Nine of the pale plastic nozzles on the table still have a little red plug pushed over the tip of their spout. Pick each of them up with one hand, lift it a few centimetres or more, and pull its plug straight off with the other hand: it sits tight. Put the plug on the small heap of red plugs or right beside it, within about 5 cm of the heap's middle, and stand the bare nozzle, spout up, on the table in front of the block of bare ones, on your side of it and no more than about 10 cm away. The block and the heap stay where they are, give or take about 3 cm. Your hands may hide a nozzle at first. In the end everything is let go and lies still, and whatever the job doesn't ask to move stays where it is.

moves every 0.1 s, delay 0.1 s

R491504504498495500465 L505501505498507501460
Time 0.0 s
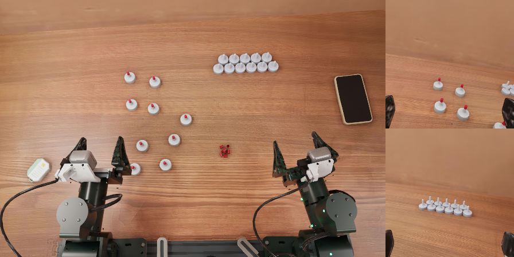C571 R555685309479505598598498522091 L446677308507507600598483494092

R483507508496491499465 L511501511497514502460
R473513512494485498482 L518503514495520503460
R466516512493481498500 L525502514495526504474
R461519512492479497500 L528497513497528505485
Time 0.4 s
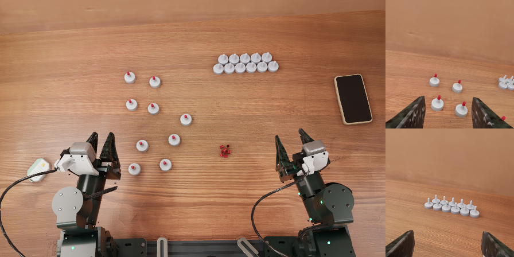C571 R550687314470510595595498531057 L447681313518514597597482485029

R459518512492477497500 L529490513500529506500
R458515512493476496500 L529486512502530507500
R458507514496476496500 L528486513502529507500
R456498516499475496500 L526485513503529507500
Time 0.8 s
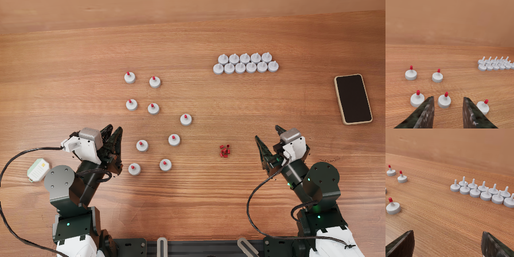C571 R539698318451525584586501550057 L453683318541521589591482462026

R456498517499475496500 L525484513504528507500
R456497518500475497500 L523484513505528507500
R456497518501475497500 L522484513506528507500
R457498517502475496500 L521486513507528507500
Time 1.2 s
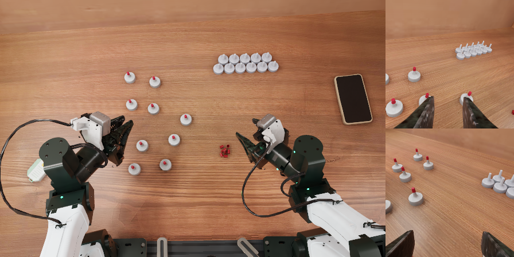C571 R525703324433535566571503570057 L460684323563528572577482439026

R457499517502474496500 L521486513508528508500
R457501516502474496500 L521486513508528508500
R457502516502474496500 L521485514510528507500
R457502516503474496500 L522484515512529507500
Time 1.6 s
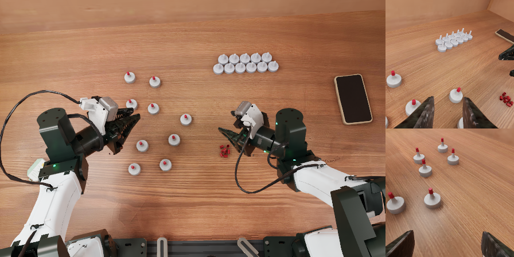C571 R514709330422543546553505585057 L465685327577534554562481423026

R458502516503475496500 L522485515513529507500
R461504514504476496500 L521485515515528506500
R464506512505476497500 L520484517517528506500
R471507509506482499500 L519486517517527505500
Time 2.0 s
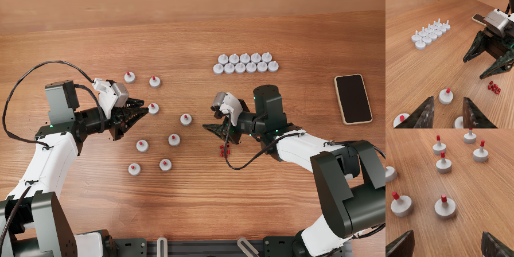C571 R503714334418550527534506594057 L470685331586539531541480411026

R476507507507486501500 L518486518519527504500
R484502503505491502500 L517488518519526503500
R488496504505494503500 L517490519520526502500
R491490504505496503500 L517493519520525502500
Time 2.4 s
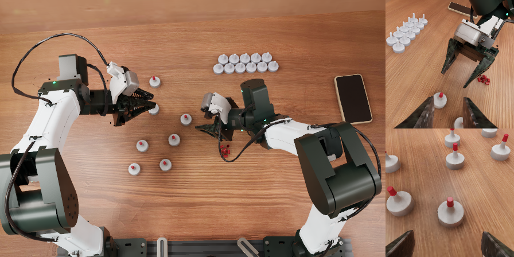C571 R500718335417551522528504596057 L474685334590542512521482404026

R491490504504496503500 L516496517520522501500
R492491504503496503500 L514498514518518500500
R492491504503496503500 L509498511515513500500
R492491504503497503500 L507500508512508500500
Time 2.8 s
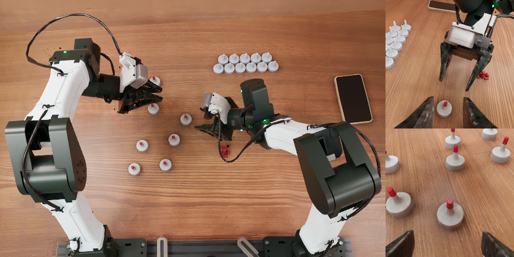C571 R500717335416550522527502596057 L478686338591542499502493400026

R493492503502497503500 L507501507509505500500
R493492503502497503500 L508503505506503499500
R493492503502497503500 L508505505505502499500
R493492503502497503500 L507505503503502499500
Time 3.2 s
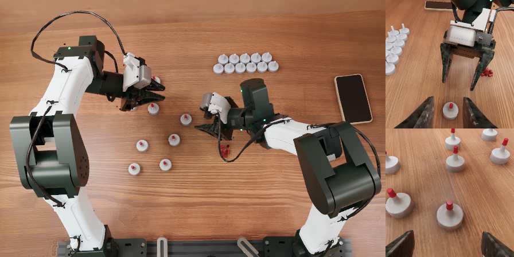C571 R500717335416550522527502596057 L479686339590543499499499400026

R493492503502497503500 L506505500
R493492503502497503500 L505504499
R494493503502497503500 L504504500
R495496502501498502500 L503504500
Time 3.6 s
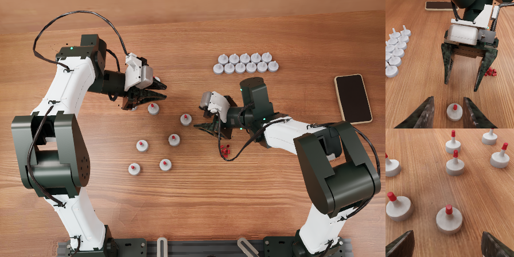C571 R499716336415549521525502597057 L480687339590543499499500400026

R497498501 L503504500
R498499501 L503504500
R499498501 L503503500
R499499501 L503503500
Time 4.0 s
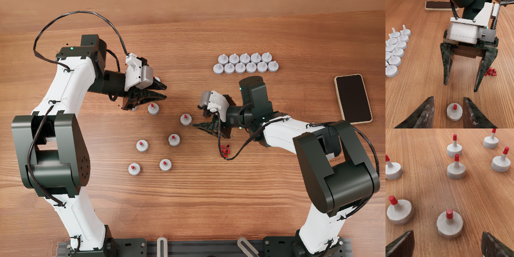C571 R498716335415548520525502597057 L480687339590543499499500400026

R499499501 L503502500
R499499501 L503501500
R499499501 L503501500
R499499501 L503500500
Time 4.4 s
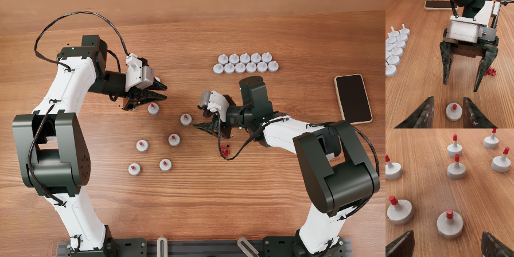C571 R498716335415548520524502597057 L480688339590543498498499400026

hold
hold
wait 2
R495507501
R490514502
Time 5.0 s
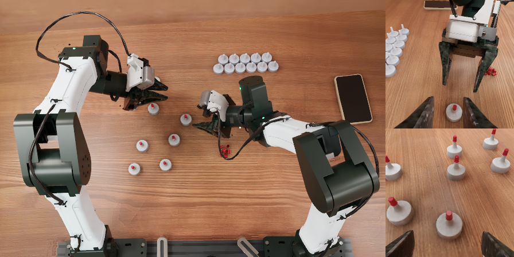C571 R497716336414547521524500597057 L480688339590543498498499400026

R487523502
R486528502
R488527504498503498500
R489525505497504498500
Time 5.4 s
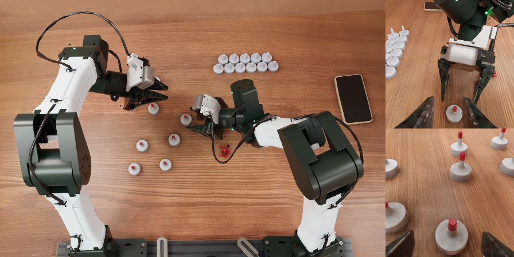C571 R492723336413546519521499598057 L480687339591542498498499400026

R492521506497504498500
R495518506497504498500
R499512505498504498463
R501508504498504498463
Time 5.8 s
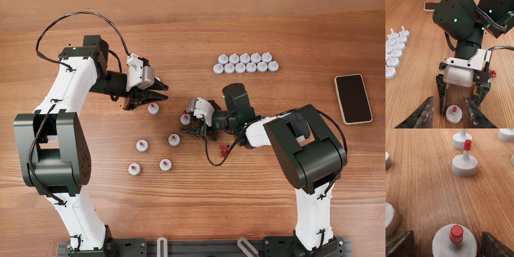C571 R488727337413545518520499598039 L480687339591542498498499400026

R504508502497504497482
R504509502497504497490
R504508503497504497490
R504508503497504497490
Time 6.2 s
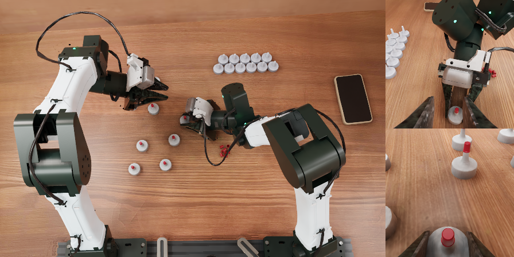C571 R488727337413545518520499598032 L480687339591542498498499400026

R507496503497504497490
R511483503497504497490
R516470503498502497490
R520457506501500499490
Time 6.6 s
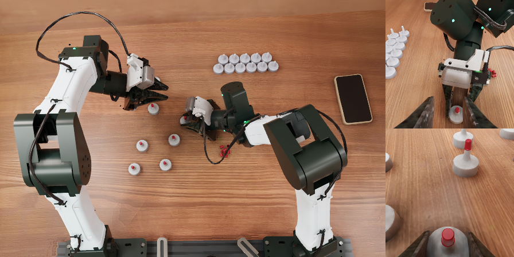C571 R489727335414550515520506598032 L480687339591542498498499400026

R517454511506499501490
R522453514508496503490 L508500500
R528458510506493503490 L517499501500501500500
R536464509506492503490 L528497500
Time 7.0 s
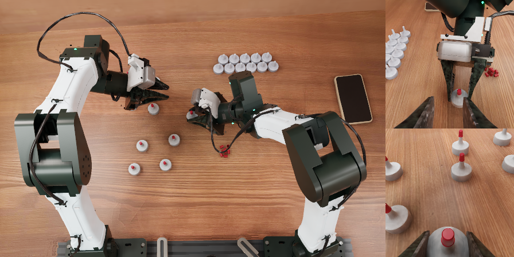C571 R496718337415551511518509598032 L483689339591542498497501400026

R539465510509491504490 L534494500497501500500
R534472509511491504490 L533496498496501500500
R527478508512491504490 L529497498496500500500
R518483506510492504490 L520497498497499500500
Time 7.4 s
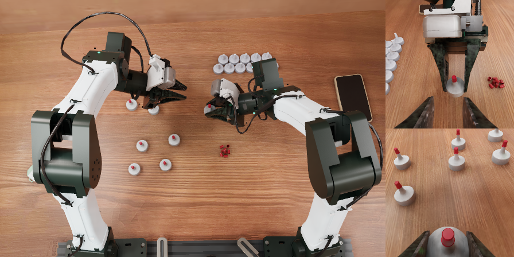C571 R508712340414550506511508599032 L494691340590542494493502400026

R507492503508494503490 L514500498497499500500
R500500502505497502490 L510501499
R497507499 L508503499
R498508499 L506504499
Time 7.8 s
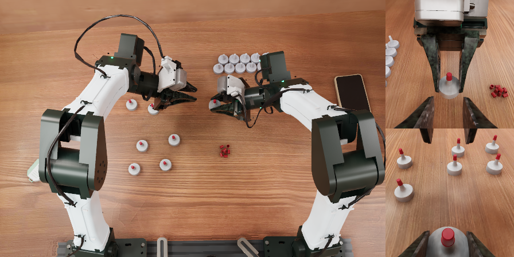C571 R509710342412547506507499600032 L499694339591542494493500400026

R499507497 L504501499
R499507495497500500490 L503501500
R500506494497500500490 L503503500
R501505494496500500490 L503505500
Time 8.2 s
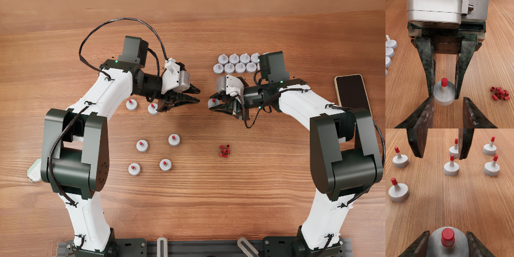C571 R508710343412547506506498600032 L501695339591541494493500400026

R501505494496500500490 L503506500
R501505494496501500490 L502505500
R501505495496501500490 L501504500
R501505494496501500490 L500503501
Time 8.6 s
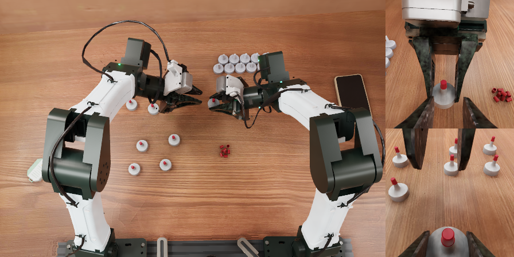C571 R508710343412547507506498600032 L502696339591541494493500400026

R501505494496500500490 L499502501
R501505493496500500490 L499502501
R501505494496500500490 L499502501
R501505494496501500490 L499502501
R501505494496501500490 L499502501
R501504493496500500490 L499502501
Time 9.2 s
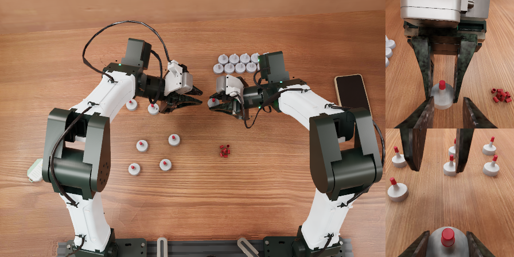C571 R508710343412547507506497600032 L502696339591541494493500400026

R501505493495500500490 L499502501
R501505493495500500490 L499502501
R501505493496500500490 L499502501
R501504494496501500490 L499502501
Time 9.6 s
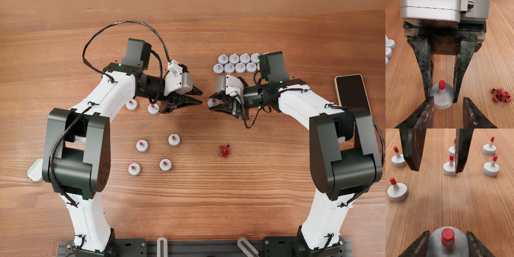C571 R508711343412547507506498600032 L502696339591541494493499400026

R501504494496501500490
R501504493496500500490
R501504493496500500490
R501504493496500500490
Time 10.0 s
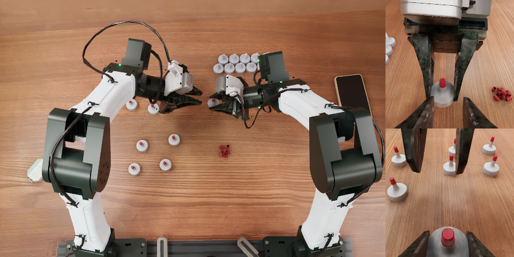C571 R508711343412547507506498600032 L501697339590542494494499400026

R501504493496501500490
R501501497498500500490 L508503502500499500500
R500499499500500500490 L514505504500498500500
R500498500 L514506501497497500500
L511507500495496501500
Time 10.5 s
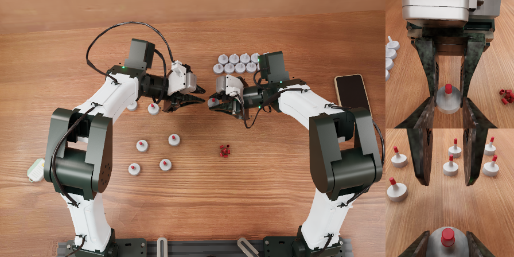C571 R508711343412547507506497600032 L505698340591542496494504400026

L508507500495496501500
L508506501496496501500
L508505500496497501500
L505504500496497501500
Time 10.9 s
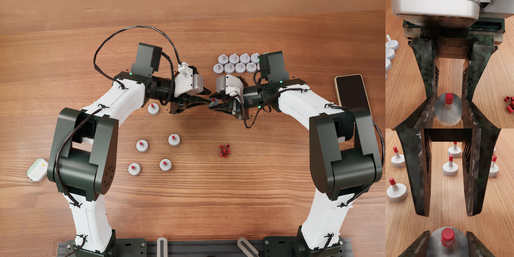C571 R508710343412547507506497600032 L508700341591542498497501400026

L505504500497497500500
L505505500498497500500
L506506499498498501500
L505504499497498501500
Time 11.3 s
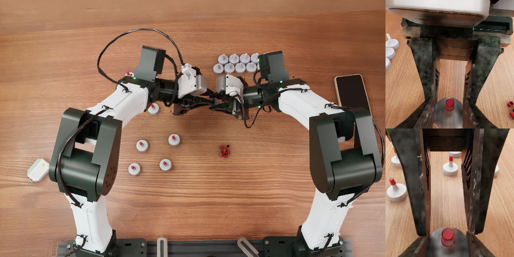C571 R508710343412547507506498600032 L510701340591542500499501400026

L502502500
hold
hold
hold
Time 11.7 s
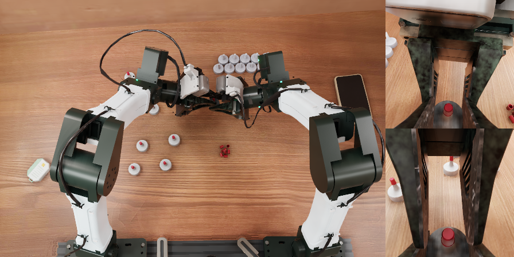C571 R508711343412547507506498600032 L511702340591542500500499400026

L500501501500500501474
L500501501500500500474
L500500500500500500493
L500501500500500500494
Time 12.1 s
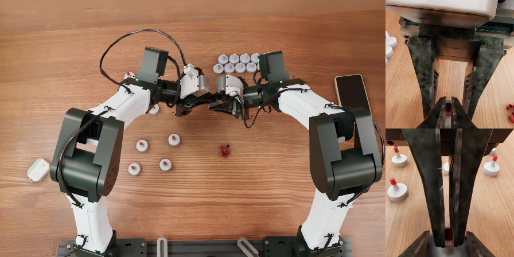C571 R508711343412547507506498600032 L511702340591542500501499400007

L500501500500500500494
L500501500500500500494
R502505500 L497489500
R505510500 L495478499
R507516500 L493463500
R509522499 L492449500503501499494
R513526501 L494437500506502497494
R518531502500503496490 L493426502508502494494
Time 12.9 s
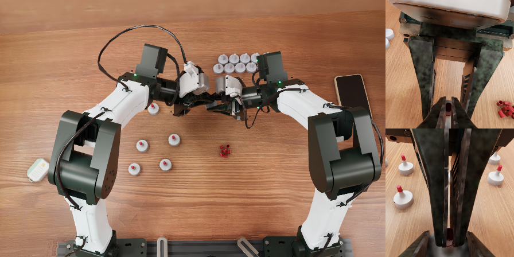C571 R506708341408540502501497600032 L509699339587549498502492400007

R520536504499505492490 L495431503509502492494
R533541513497510489490 L491437494511500491494
R543540518496513489490 L486449483510498492494
R542529518496513494490 L489476473506495496494
